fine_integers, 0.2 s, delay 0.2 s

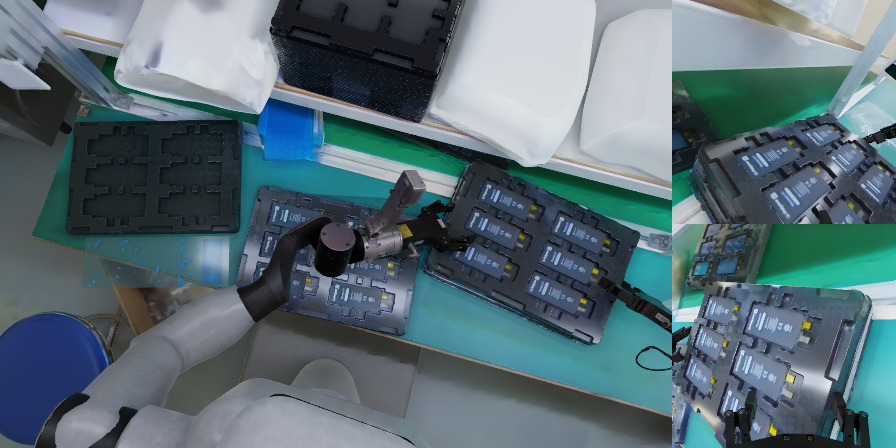R 376 -452 80, 47 62 -63, 16 -76 -63, 71. L 413 -151 71, 48 -81 -33, -71 -58 39, 71. Camera 184 22 998, 18 5 -98, 27 -96 0
37579,-45167,8029,-23445,253,-6680,7060,41343,-15091,7081,19805,-6233,10911,7060

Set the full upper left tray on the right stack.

37576,-44571,7857,-23248,218,-6651,7060,41003,-15476,7116,19707,-6318,10789,7060
